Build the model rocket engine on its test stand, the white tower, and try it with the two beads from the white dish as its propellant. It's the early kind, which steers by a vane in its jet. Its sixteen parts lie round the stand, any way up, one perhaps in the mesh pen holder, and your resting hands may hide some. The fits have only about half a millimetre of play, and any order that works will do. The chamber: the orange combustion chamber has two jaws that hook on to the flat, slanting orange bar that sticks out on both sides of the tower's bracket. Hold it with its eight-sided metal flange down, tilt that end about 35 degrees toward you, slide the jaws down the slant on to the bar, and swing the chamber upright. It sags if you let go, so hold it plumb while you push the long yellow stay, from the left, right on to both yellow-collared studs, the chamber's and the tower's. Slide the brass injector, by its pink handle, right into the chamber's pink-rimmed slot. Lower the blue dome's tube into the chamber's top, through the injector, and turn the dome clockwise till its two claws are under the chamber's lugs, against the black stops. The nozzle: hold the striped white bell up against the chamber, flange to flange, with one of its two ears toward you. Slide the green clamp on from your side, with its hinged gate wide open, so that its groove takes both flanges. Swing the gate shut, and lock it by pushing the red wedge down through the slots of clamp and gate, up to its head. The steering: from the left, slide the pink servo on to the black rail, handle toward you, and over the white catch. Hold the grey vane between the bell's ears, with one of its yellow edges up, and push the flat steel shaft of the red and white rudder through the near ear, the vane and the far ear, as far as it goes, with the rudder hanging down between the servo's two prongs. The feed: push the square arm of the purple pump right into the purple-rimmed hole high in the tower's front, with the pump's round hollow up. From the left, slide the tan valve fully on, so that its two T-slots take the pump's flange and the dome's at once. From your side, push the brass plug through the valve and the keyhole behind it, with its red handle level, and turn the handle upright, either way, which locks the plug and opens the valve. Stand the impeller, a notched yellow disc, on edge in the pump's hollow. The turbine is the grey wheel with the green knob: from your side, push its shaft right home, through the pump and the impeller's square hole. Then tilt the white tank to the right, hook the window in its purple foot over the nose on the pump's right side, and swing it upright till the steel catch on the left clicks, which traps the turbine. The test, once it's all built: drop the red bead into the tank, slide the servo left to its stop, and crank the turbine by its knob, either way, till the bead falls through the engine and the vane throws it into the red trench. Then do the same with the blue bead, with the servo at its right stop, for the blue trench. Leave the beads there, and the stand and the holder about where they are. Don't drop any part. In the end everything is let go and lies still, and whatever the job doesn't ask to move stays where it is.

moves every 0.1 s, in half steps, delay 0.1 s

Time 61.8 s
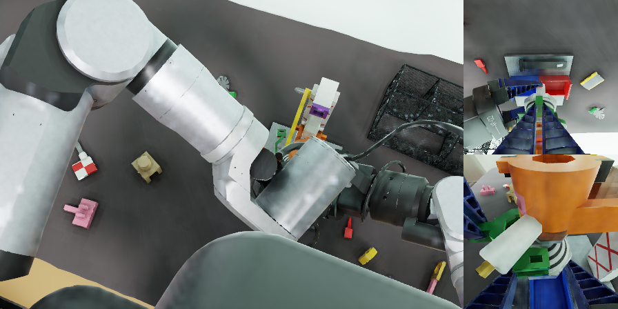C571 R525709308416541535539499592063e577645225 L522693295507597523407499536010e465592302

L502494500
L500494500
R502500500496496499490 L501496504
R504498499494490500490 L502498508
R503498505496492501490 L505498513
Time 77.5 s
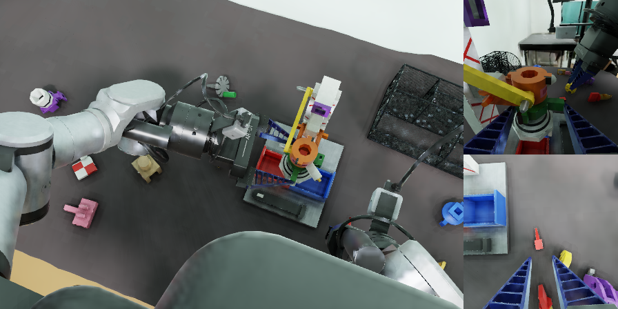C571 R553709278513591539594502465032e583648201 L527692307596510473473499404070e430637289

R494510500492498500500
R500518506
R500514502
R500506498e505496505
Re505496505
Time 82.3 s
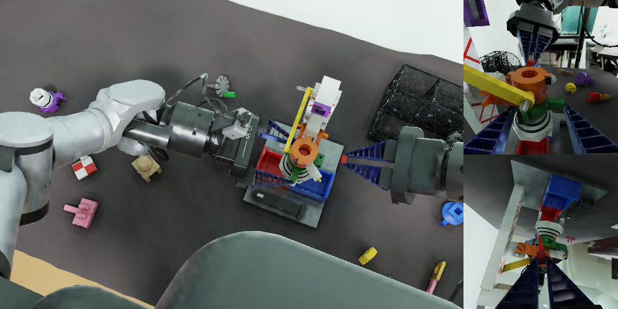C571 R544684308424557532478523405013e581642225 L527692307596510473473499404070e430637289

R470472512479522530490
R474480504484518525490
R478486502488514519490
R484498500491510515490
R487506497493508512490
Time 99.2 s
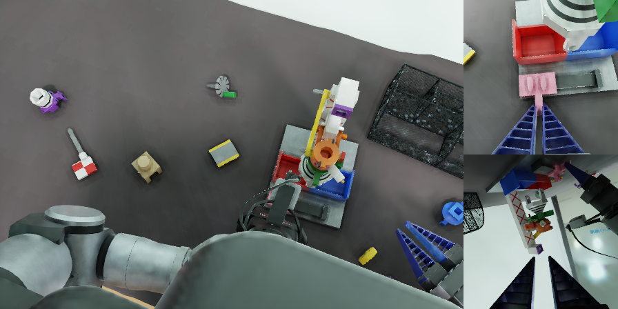C571 R564680278438517576422475443021e566653177 L520719290520581555593501464010e443656264

L517500487e518494514
L515500488
L515502488
L515502488498502499491
L515502488
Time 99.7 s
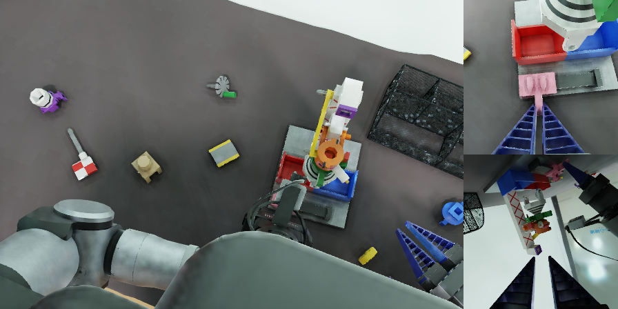C571 R564680278438517576422475443021e566653177 L522719290520581555593502464010e446655265

L515500488
L515500488e515494511
L515502488498500499491e518492512
L516502490
L514502490
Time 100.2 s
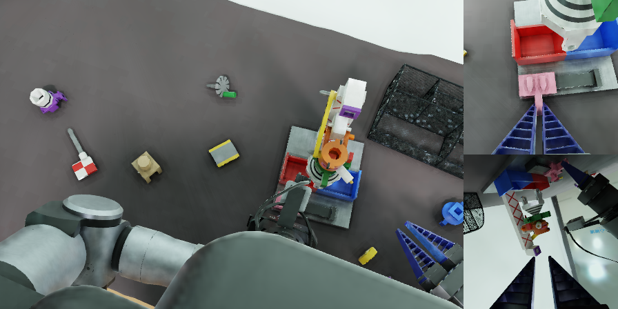C571 R564680278438517576422475443021e566653177 L524719289519581555594501466010e448654266

L514502490
L514502488
L514502488
L515502488e517492510
L515502488e518492512
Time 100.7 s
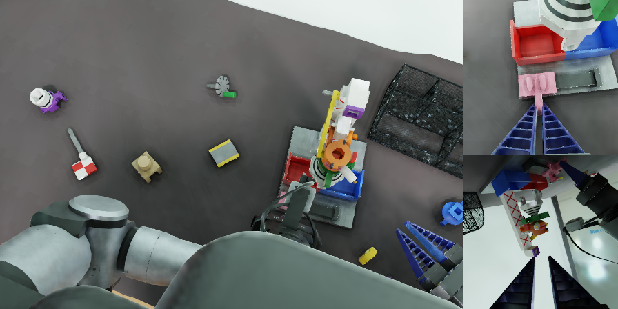C571 R564680278438517576422475443021e566653177 L525719289519581555594502466010e450654266

L516502490498502500491
L514502488
L514502488
L514502488
L512502489
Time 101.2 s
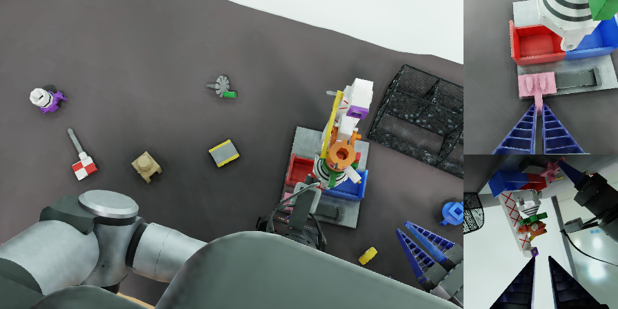C571 R564680278438517576422475443021e566653177 L527719289518581556594502467010e453653268

L510502489e506494509
L508500490e506494509
L506502492
L506502490
L506502490
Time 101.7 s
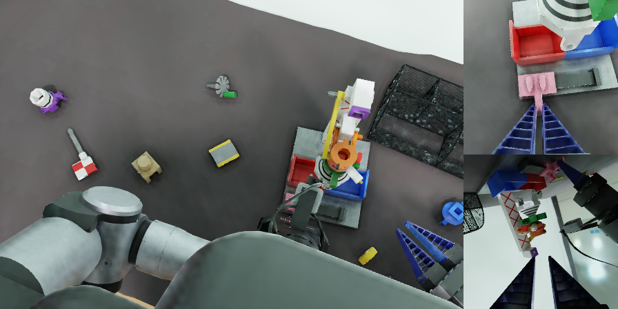C571 R564680278438517576422475443021e567653178 L528719289518581555594502467010e454652268

L506502490
L506502492
L506502492
L506502490
L506502490
L506502490
L506502492
R500508502499494488500 L506502492
R500514502496488476500 L506502490
R501520512495482466500 L506502490
R501530520494478460500 L506502490
R501544543493470454540 L506502490
R500558558490464451540 L506502492
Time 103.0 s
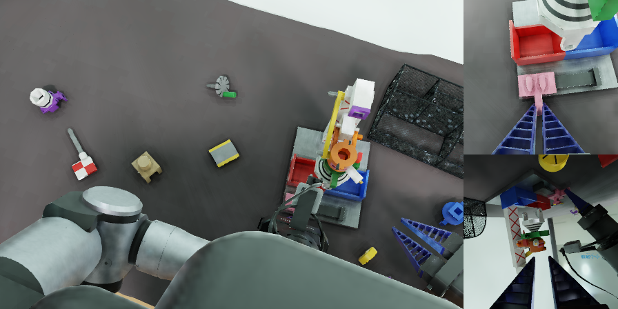C571 R564687281435539565427493432029e574650183 L528719289518581555594502467010e454652268

R498566573486462454539 L506502492
R497572577482462455520 L506502490
R493568570479462460508 L506502490
R491562560479462464500 L506502490
R489546544480468470500 L506502492
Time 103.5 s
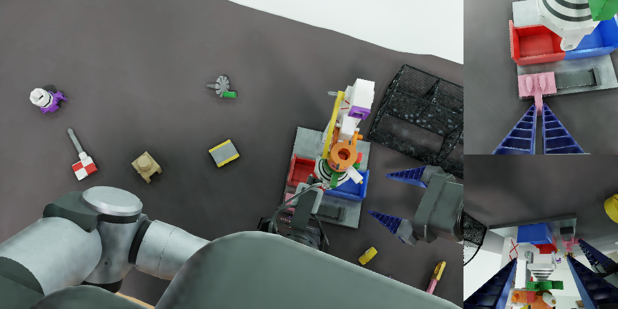C571 R564706298441573534455506411075e585643213 L528719289518581555594502467010e454652268

R487532530483472475500 L506502492
R491524513487478481500 L506502490
R489514507488482486500 L506502490
R488518503494490493500 L506502490
R484522504 L506502492
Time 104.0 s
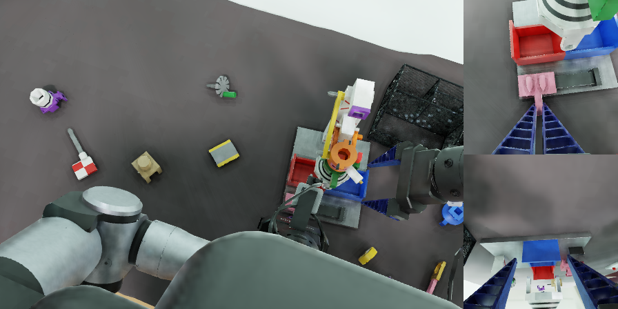C571 R561713304451586513476501403075e581635236 L528719289518581555594502467010e454652268

R487526499 L506502492
R488520501 L506502490
R494508501 L506502490
L506502490
L506502492
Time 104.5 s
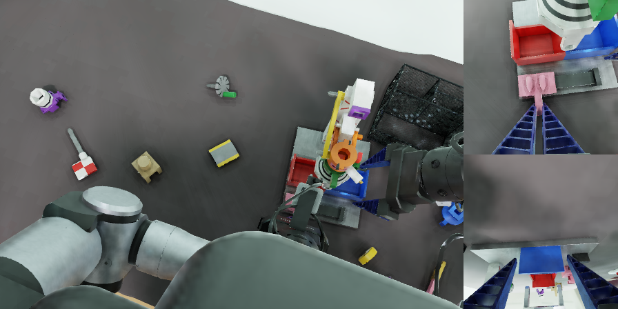C571 R559717304451586512476500403075e578635238 L528719289518581555594502467010e455652268

L506502492
L506502490
L506502490
L506502490
L506502492
L506502492
L506502490
L506502490
L506502490
L506502492
R500500502500500500469 L503500495497490497491
R500500502500500500469 L500500500497478497491
R499500502500500500482 L500500500498484499491
R498500500500500500488
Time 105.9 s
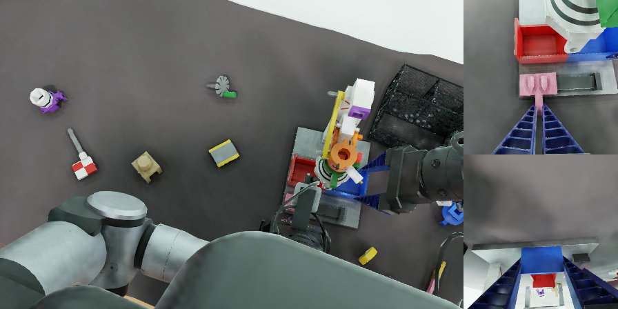C571 R559718304452587512476500403056e578635238 L528719288514582556597500475010e456653267

R492500500500500500488 L492502502500500500491
R485500500500502500488 L486502502500502500491
R477500500500504500490 L476502504500504500491e477494522
R473500499 L472502503500506500491e472492528
R467500498500504502490 L468500502500508502491
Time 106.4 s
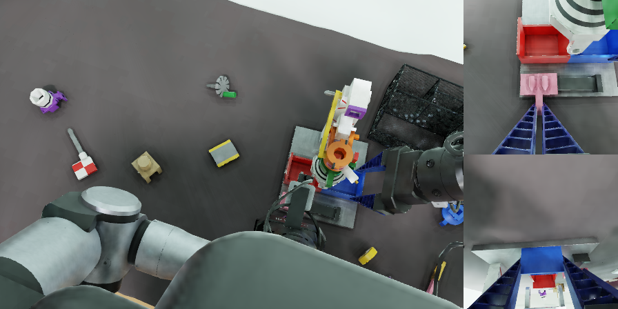C571 R557718304453587513473500404056e578637235 L524719290516581556596500473010e453652269

R462500497500506502490 L466500503500508500491
R460500498502506501490 L463500501498508500491
R500500500500500500490 L500500500500500500491
R500500500500500500490 L500500500500500500491
L494500501
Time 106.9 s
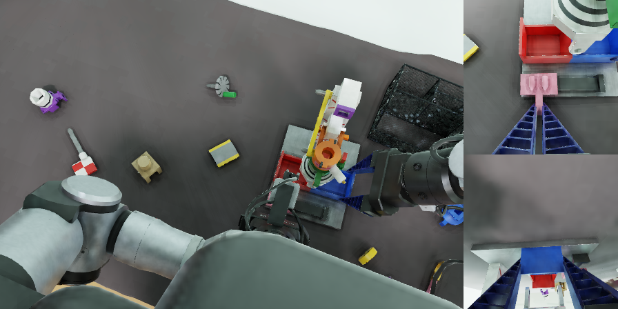C571 R553718304453587515470500405056e578640232 L520719290517581556595500470010e447652272

L490500502
hold
hold
R496500499 L492500500500502500514
R491500498 L488500501500504500507
R487500499500502500490 L486500503
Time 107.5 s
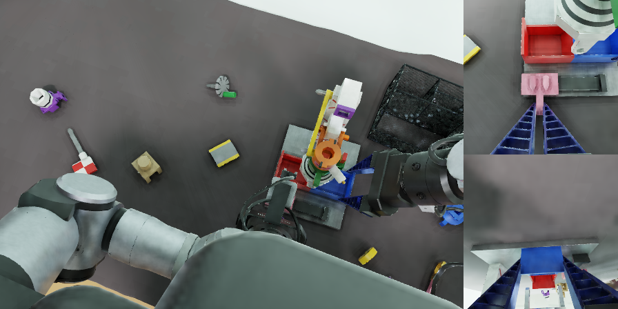C571 R552718304454587515469500405056e578640231 L518719291518581555595500469015e445651273

R484500500 L488500503500504500500
R481500499500502502490 L488502501
R479500499 L488502501498504500500
R477500500 L488500501
R475500498500500502490 L486500503500504500500
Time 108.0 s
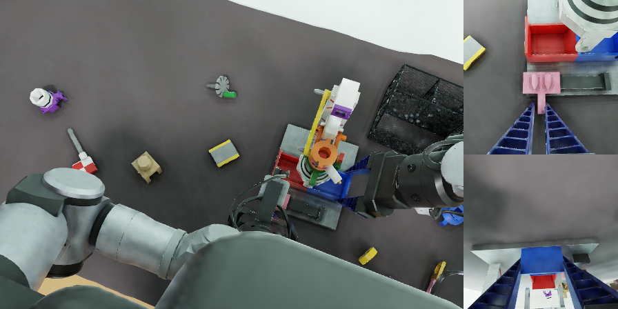C571 R551718304455588516467500406056e578642229 L515719292520581555594500466017e441650275

R473500499 L486500503
R473498499500500502490 L488500501500504500500
R473500499 L488500503
R473500499500500502490 L488500503500504500500
R473500499 L488500501
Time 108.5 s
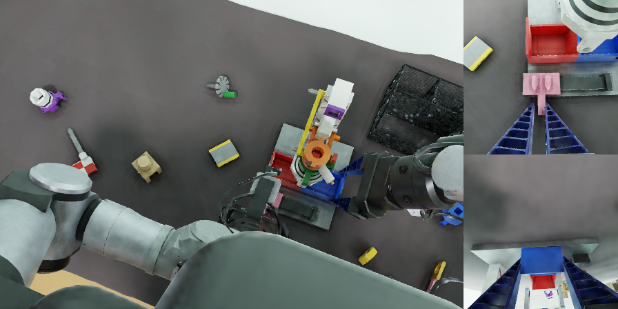C571 R547718303455588517465500406056e577643227 L511719293521581554593500464017e437649276

R473498499500500502490 L488500501500504500500
R475498498 L490500502
R475500498500500502490 L490500502500504500500
R479500499 L494500500
R477498500 L492500500498504500500
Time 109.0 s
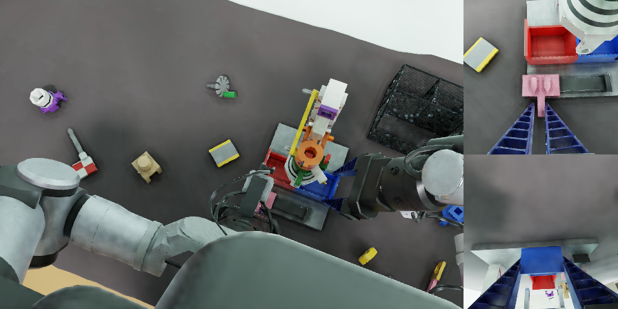C571 R544718303456588518463500407056e576645226 L508719294522581554592500461017e433648277

R475498500500500502490 L492500500
R477500500 L492500502
R484500500
R485498500
R487498499
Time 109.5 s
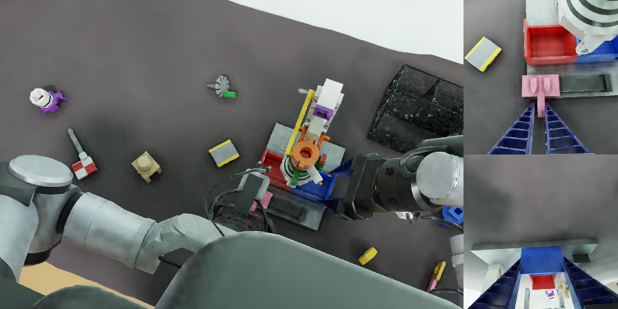C571 R543718303456588518462500407056e576645225 L507719294523582553592500460017e431647278

R487500499
R488500501
R488498501
R488498501
R487500499
R487500499
R488498501
R488498501
R487500499
R487500499
R486498502 L499500502500502500500
R482498502 L497500503500504500500
R480500503 L501500504
R480500503 L505498503
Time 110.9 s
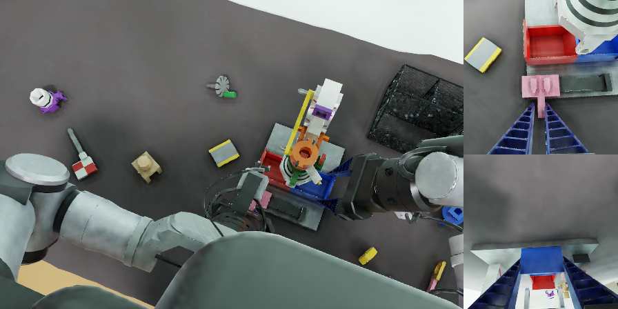C571 R542718303456588518462500407056e576645225 L506719294524582552591500458017e430647278

R482498502 L507498502
R486498502 L508500500
R492498500 L510500499
R498498500 L510500498
L508498500
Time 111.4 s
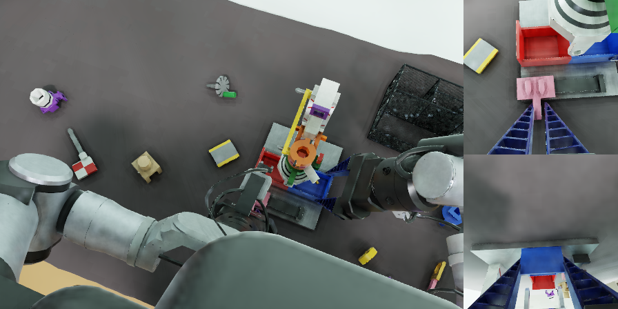C571 R541718303456588518462500407056e575645226 L508719294524582552591500458017e431647278

L508498500
L510498499
L512498497
L512498497
L508500500
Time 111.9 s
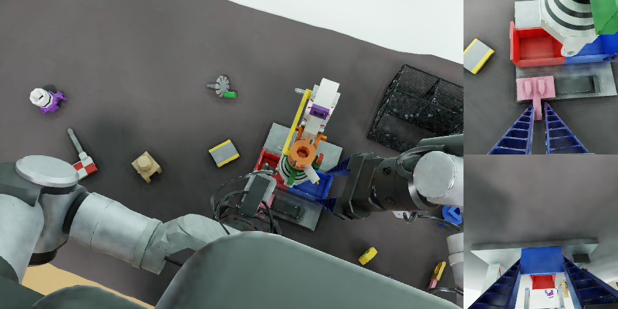C571 R541718303455588518463500407056e575645226 L510719293524582552591500458017e433648278

hold
hold
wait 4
L507498496
L513498493
L509498494
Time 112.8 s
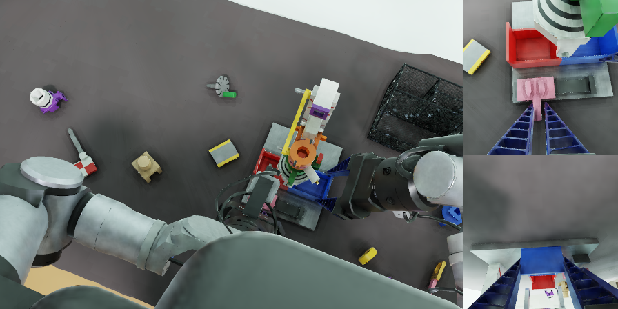C571 R541718303455588518463500407056e575645226 L512719292524582552591500458017e435648278

L505500497
L508500498
L508500498
L507500496
L509500496
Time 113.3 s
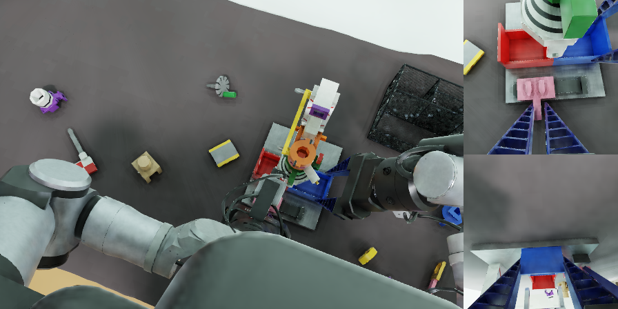C571 R541718303455588518463500407056e575645226 L514719291524582552591500458017e437649277

L507500496
hold
hold
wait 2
L504500499
L509500496
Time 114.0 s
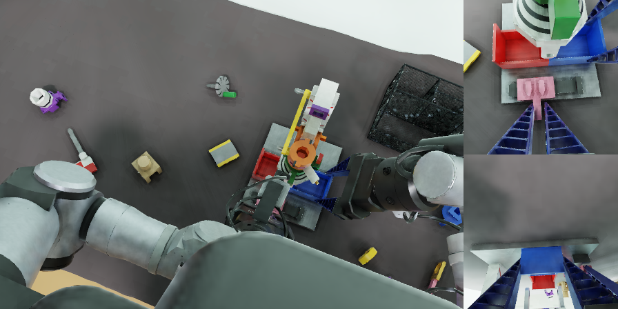C571 R541718303455588518463500407056e575645226 L515719291524582552591500458017e439649276

L507500496
L508500498
L510500498
L509500496
L507500496
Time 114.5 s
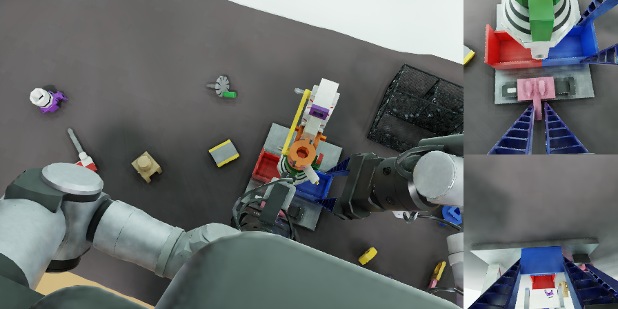C571 R541718303455588518463500407056e575645226 L518719290524582552591500458017e441650276

L509500496
L508500498
hold
hold
hold
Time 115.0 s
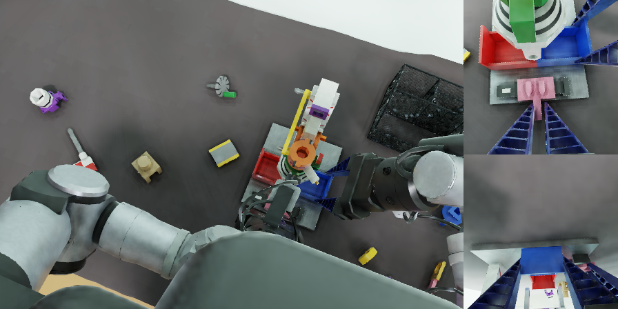C571 R541718303455588518463500407056e575645226 L519719289524582552591500458017e443650275

hold
R500500500500500500518 L500502500500498500505
R500500500500500500518 L500500500500498500505
R508506498500502498512 L500498498
R513508495
R517494494 L498488490
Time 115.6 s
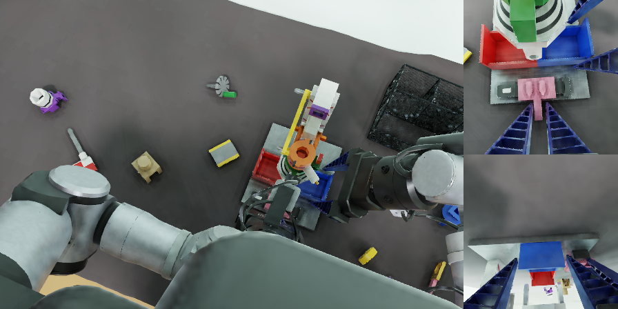C571 R540717303454587518463500407073e576645225 L519719289523582553591501458021e443650275

R523482492 L494476483
R529472491504498499500 L486462479495496497500
R534466487506494499500 L478454479490492494500
R534462473523484500460 L448448499479484491506
R528460458538476503460 L418446517470478489506
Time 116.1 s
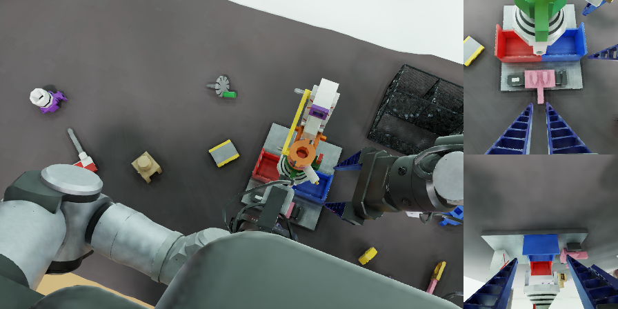C571 R544709301452585521468505405065e579645221 L514711285523584549593496463022e438649276

R506458433543470497466 L398450538471476491500
R480450421548464492484 L393458542471476491500
R457450420547458488494 L389468551473474492500
R450454424545458482500 L388474553476476494500e378408506
R444456436543456481500 L384478556476476496500e388398499
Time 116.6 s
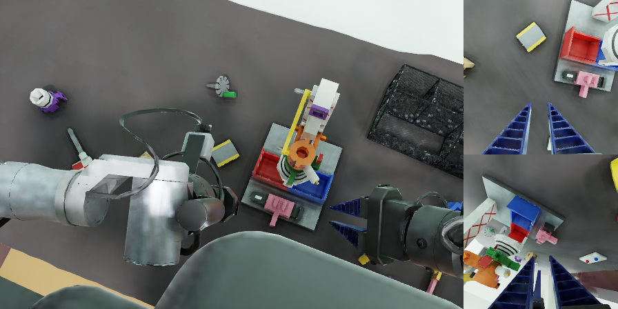C571 R539696284446575537502545411024e584646196 L487701294521594528598483487026e409635280

R444462442538454480500 L383482561477474498500
R447468454538452478500 L382490563477474500500
R451474461536452479500 L380494564478474502500
R458480473532456479500 L378500564478472503500
R466484482529460482500 L380504564476472504500
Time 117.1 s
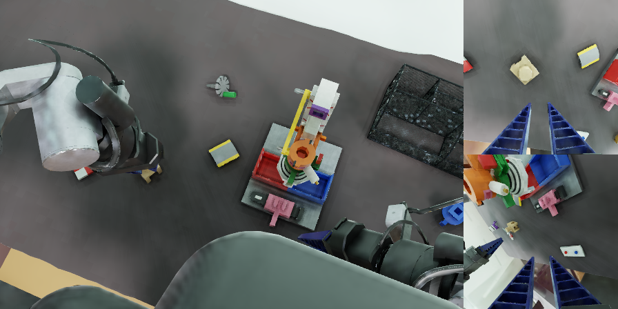C571 R523685272442571539549569447024e586644186 L453698310518598507597482515026e388611278

R476488487523466486500 L379510562474472504500
R485494491519472487500 L378514564477470506500
R491498496515476488500e518486516 L393518556477472508500
R493498498514480490500e518488516 L412522545479474507500
R498500499507488494500 L436528531481476507500
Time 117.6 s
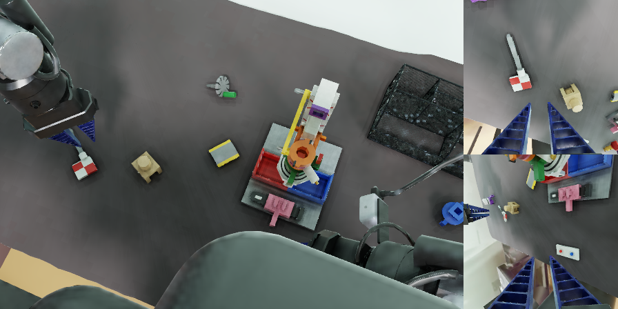C571 R519682270439571537566570473024e589643189 L428701322514598489592491538026e388609279

R501504498 L450532523483480506500e542542527
R506506499 L470532512485484506500
R506506499 L485530506489486505500
R506506499 L494526501495494503500
R506506499 L497524497
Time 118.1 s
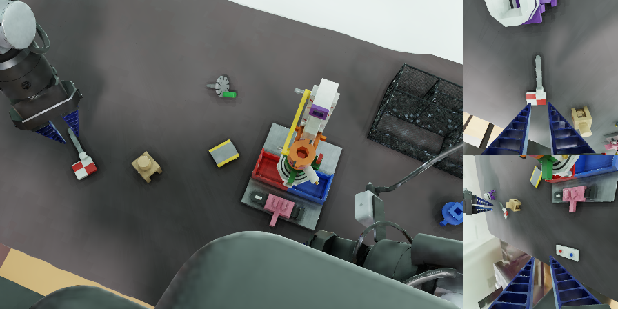C571 R518682270439570536567570477024e589642190 L419709326511597478586502551026e397617285

R506506499 L500514498
R506506499 L500504498
R504506499
R502504500
hold
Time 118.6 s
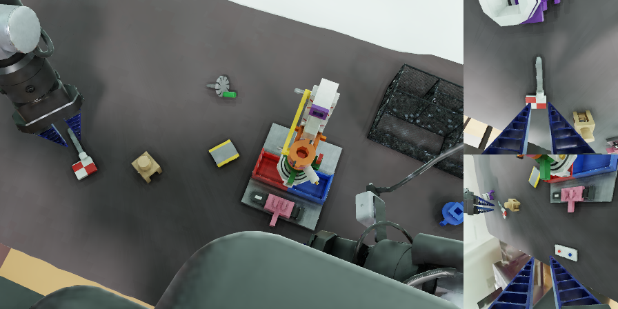C571 R518682270439571536568570477024e590642190 L419711325511597478586502552026e398619285

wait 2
L499516496502500501500
L502530493504500501500
L505528488504502499500
L506522492
L503518495
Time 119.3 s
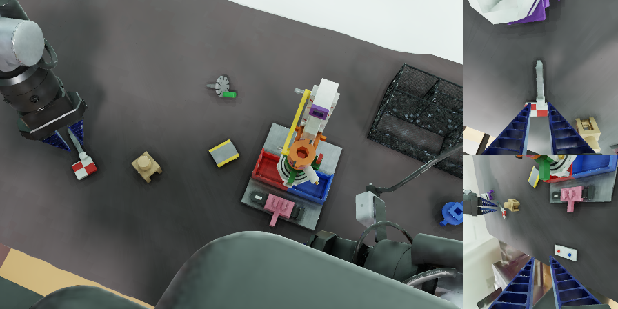C571 R519682270439571536568570477024e590642190 L419716325511598481586501551026e398620284

L503518495
L503514495
L503514495
L501514498
L501514498
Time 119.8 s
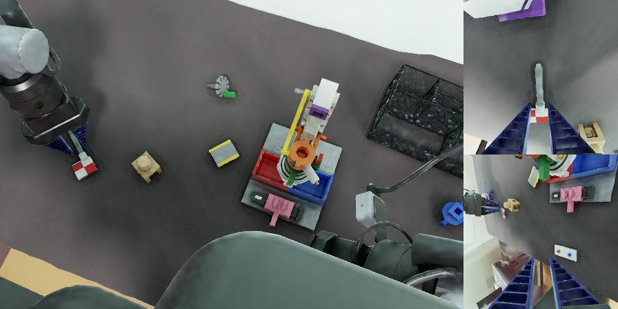C571 R519682270439571536568570477024e590642190 L419720324511598481586501551026e398622283

L501510498
L501506498500500500474
L502504500500500500474
L502502500500500500488
L501502498498500500492
